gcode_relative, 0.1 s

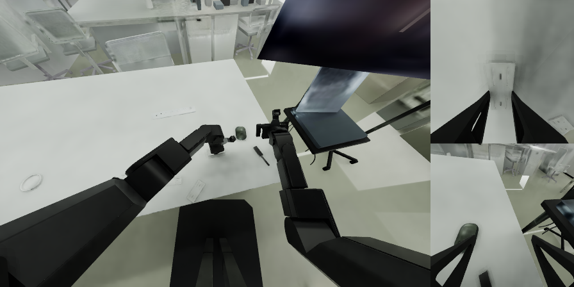R 613 -262 146, 85 -8 -51, 0 -99 15, 99. L 521 16 27, -1 3 -100, -97 -25 0, 38. Base. Camera 218 22 650, 49 -1 -87, 0 -100 1

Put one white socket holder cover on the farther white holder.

T2 G91 G1 X-0.5 Y6.2 Z9.5 A-0.5 B-0.5 C1.7 S27.0
M100 (base) 0.2 0.0 0.0
